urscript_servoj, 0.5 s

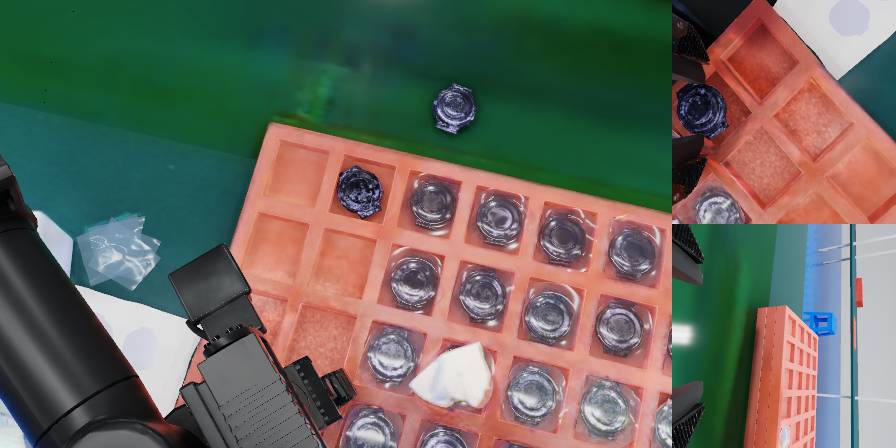R joints 1 -15 -32 -147 -15 71 35, 477 -324 156, 92 28 -29, 28 -96 -3, 82. L joints -89 32 -101 -161 165 -83 89, 203 59 59, -1 -2 -100, 68 -73 1, 47. Camera 205 19 813, 24 6 -97, 23 -97 0
servoj([0.0240, -0.2564, -0.5557, -2.5657, -0.2690, 1.2467, 0.6148]) # right
rq_move(0) # right
servoj([-1.5539, 0.5593, -1.7544, -2.8036, 2.8839, -1.4451, 1.5543]) # left
rq_move(110) # left

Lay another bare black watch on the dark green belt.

servoj([-1.5376, 0.6297, -1.6856, -2.6685, 2.9221, -1.2267, 1.5660]) # left
rq_move(119) # left
